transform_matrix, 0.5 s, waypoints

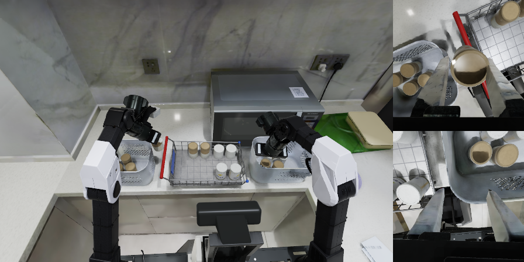R 358 -225 192, 27 -5 -96, -17 -99 0, 60. L 420 226 258, 44 -26 -86, -48 -88 1, 47. Camera -94 66 835, 69 -1 -73, -3 -100 -1
right matrix: 0.949 -0.166 0.267 0.358 -0.159 -0.986 -0.047 -0.225 0.271 0.002 -0.963 0.192; gripper: 0.060
left matrix: 0.756 -0.483 0.442 0.420 -0.408 -0.875 -0.259 0.226 0.512 0.015 -0.859 0.258; gripper: 0.047

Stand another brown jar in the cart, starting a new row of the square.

right matrix: 0.563 -0.771 0.298 0.427 -0.684 -0.637 -0.355 -0.335 0.463 -0.004 -0.886 0.137
left matrix: 0.788 -0.495 0.367 0.412 -0.445 -0.869 -0.216 0.111 0.426 0.007 -0.905 0.190; gripper: 0.030
